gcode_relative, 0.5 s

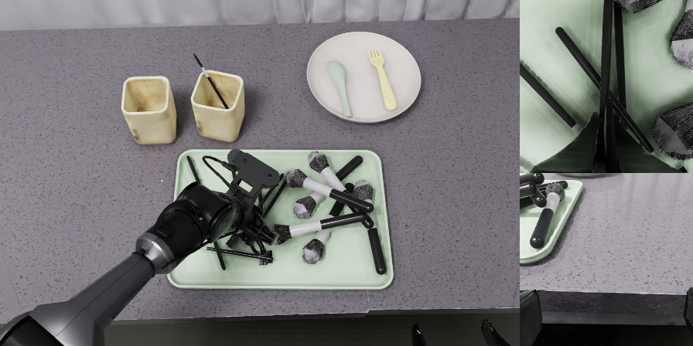R 177 -280 35, 94 7 -33, 6 -100 -3, 100. L 371 27 24, 37 -24 -90, -57 -82 -2, 5. Camera 8 -2 857, 47 1 -88, 1 -100 -1

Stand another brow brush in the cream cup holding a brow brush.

T2 G91 G1 X1.2 Y1.0 Z7.5 A0.0 B0.0 C0.0 S0.0
